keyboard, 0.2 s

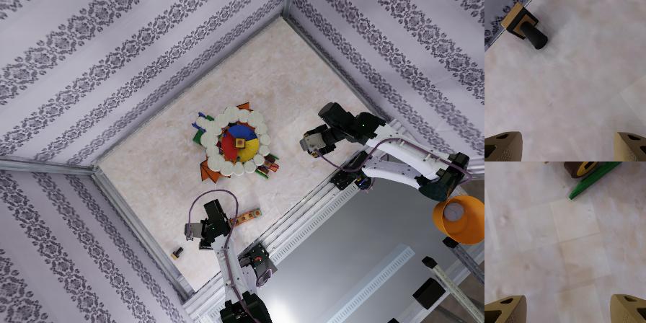R 257 830 150, -45 87 -19, -40 -1 92, 50. L -172 887 -210, -57 74 -35, -5 40 91, 55. Camera 950, -1 99 11, 100 1 0

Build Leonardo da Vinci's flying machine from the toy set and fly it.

L> a11 f3 s6 i2 q6 j4
